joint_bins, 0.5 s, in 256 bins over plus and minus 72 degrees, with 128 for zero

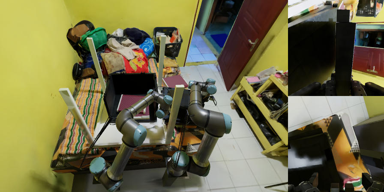R joints -111 -112 -82 -103 94 -87, 433 -597 200, -39 22 -89, -81 37 45, 84. L joints -134 -130 -63 166 -90 263, 517 -379 214, 64 -63 -44, 41 -21 89, 25. Camera -314 -10 1328, 65 -5 -76, -7 -100 0

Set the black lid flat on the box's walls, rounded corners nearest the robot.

109 111 139 134 151 161 245 129 147 119 129 126 157 0
